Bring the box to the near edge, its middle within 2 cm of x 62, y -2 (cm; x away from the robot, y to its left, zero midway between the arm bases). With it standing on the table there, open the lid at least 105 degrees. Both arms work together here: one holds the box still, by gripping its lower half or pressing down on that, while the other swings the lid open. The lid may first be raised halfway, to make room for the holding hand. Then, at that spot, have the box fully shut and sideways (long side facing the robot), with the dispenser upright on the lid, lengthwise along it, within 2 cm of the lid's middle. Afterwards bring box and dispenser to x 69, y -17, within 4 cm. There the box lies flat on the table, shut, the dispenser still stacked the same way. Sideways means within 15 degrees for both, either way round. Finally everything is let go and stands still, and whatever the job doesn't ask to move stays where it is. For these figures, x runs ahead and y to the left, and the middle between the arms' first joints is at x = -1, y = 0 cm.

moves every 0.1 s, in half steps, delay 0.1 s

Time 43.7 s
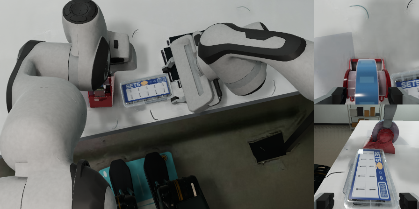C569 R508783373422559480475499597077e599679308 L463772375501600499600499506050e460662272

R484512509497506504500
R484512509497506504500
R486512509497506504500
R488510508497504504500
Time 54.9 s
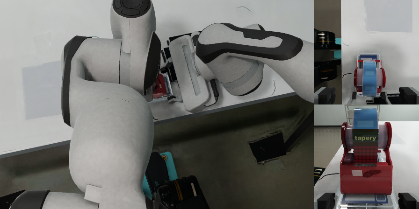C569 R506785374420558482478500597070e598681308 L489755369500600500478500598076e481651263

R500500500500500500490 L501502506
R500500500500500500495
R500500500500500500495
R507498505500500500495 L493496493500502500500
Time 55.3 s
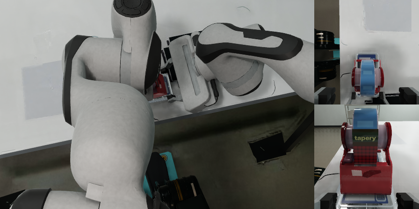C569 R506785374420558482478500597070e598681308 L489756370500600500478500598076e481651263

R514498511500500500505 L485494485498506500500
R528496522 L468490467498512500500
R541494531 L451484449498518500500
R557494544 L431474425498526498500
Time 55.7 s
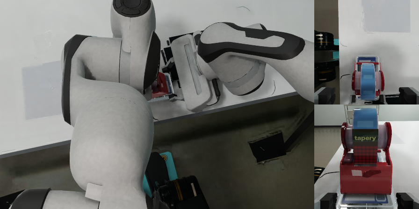C569 R508785375420557482479500598070e599681308 L487756370499600500480500598076e481651263

R569494553 L419464406498532498500
R585496566 L412454389499536496500
R593496574500494500500 L410448380501538496500
R595498578500492500500 L412450377501540496500
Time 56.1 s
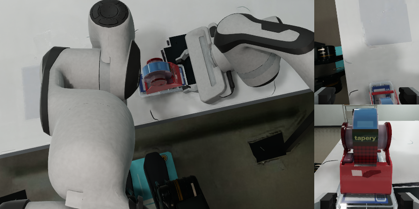C569 R518784382420557484480500598070e602682308 L476754362498600500493500600076e476645258

R593500578500492500500 L417452375501538496500
R580502569498492500500 L429458384499536496500
R566502560498494498500 L438462394500532498500
R551504549498494498500 L454470411500526498500
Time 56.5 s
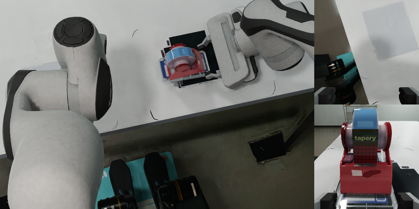C569 R532784392419557483479499598070e605686308 L463749350499600499510501599076e471636249

R541504541498494498500 L467476428500520498500
R530502533496494497500 L484484446500514498500
R523502527497494495500 L496488460500510498500
R516502520497494495500 L500490469500508498500
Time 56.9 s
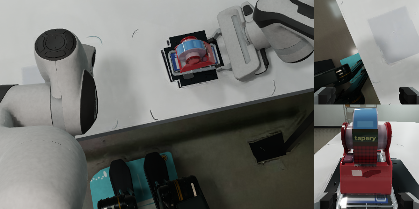C569 R539785397419556483479498598070e606690309 L457747343499600499518501598076e468632243

R510502512497496493500 L502492472500508498500
R505504507497496493500 L501492474500508498500
R503504505497496493500 L501490474500506498500
R503504505497496493514 L501490476
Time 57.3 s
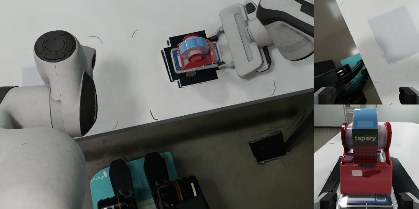C569 R540785398418555483479498598070e606691309 L457747342499600499519501598076e468632243

R503502505497496493508 L502490482
R501504504497496493507 L500492488
R499504504495498493500 L499496496
R497504504497498495500
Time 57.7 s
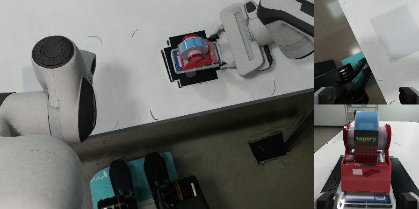C569 R540784399419556482477499597077e606692309 L458745339500600500521500598076e468630240

R498504502 L499504506
R504500501 L499506506
R514498503 L499506506
R527492505 L499506506
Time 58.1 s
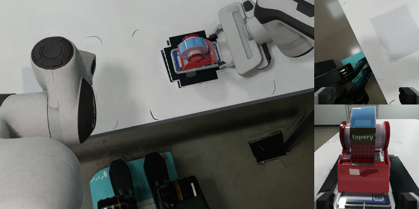C569 R540785399421558480476500597077e605692310 L458745338500600500521500598076e468630239

R537488507 L499506506
R542482506 L499506506
R546480507 L499506506
R549468502501502496500 L499506506
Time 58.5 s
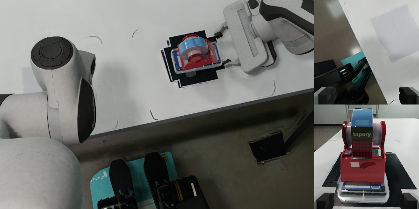C569 R544784401421558480476500597077e605692309 L458745338500600500521500598076e468630239

R549460498502502488500 L501506506
R551448492504502480500 L501504506
R550436485505500475500 L501500506
R543438480505500475500 L501498506
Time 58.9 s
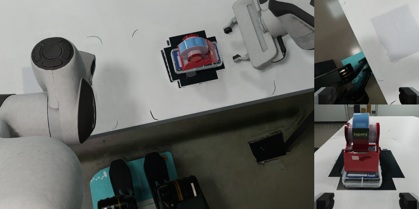C569 R550781403424562482477500597077e607690309 L457746339500600500521500598076e468630240

R538446475505500476500 L501498504
R526464473504500482500
R518482473502502488500
R513494476501502494500
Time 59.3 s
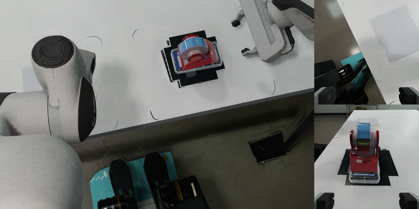C569 R554773403430569482476501597077e607682307 L457746340499600500521500598076e468631240

R511498478
R510498480
R510496482
R508494481
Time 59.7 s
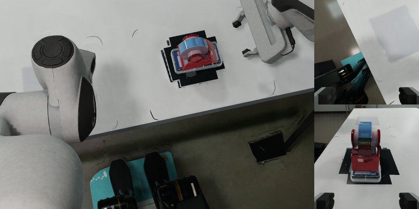C569 R555774403431570483477500597077e607680307 L457746340499600500521500598076e468631240

R504496478
R498502477
R493506482
R490508490
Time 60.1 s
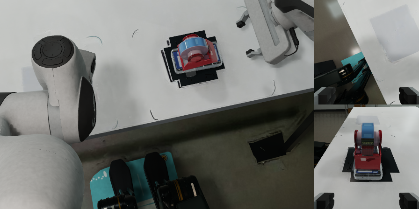C569 R557772401432571484477501597077e608677305 L457746339499600500521501598076e468631240

R493506496
R495502503
R496498507
R496498507
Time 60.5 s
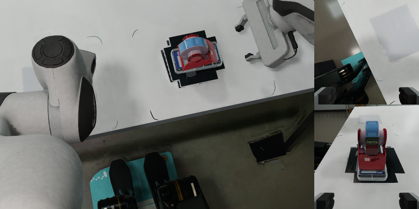C569 R556773399432571483477502597077e608677305 L458746339500600500521501598076e468631240

R496498507
R496498507
R498498508
R499500506
R499502504
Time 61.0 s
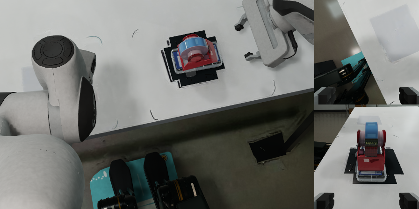C569 R556773400432571483477501597077e608677305 L458746339500600500521501598076e468631240

R500504502
R498504502
R500504502
R500504502
R500504502
hold
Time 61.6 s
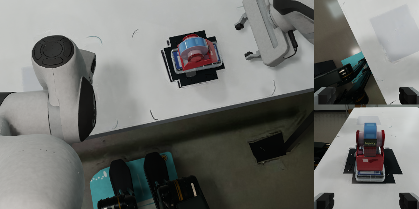C569 R556773400431571484477500597077e608677305 L458746339500600500521501598076e468631240

hold
hold
hold
hold
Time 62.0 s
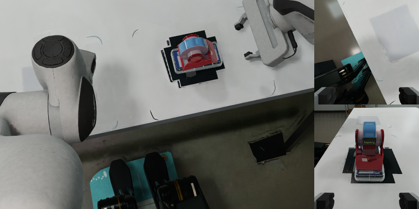C569 R556773400431570484477500597077e608678306 L458746339500600500521501598076e468631240

hold
hold
hold
hold
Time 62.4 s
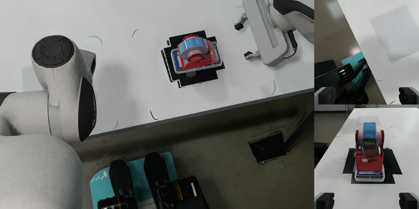C569 R556773400431570483477500597077e608678306 L458746339500600500521501598076e468631240

done
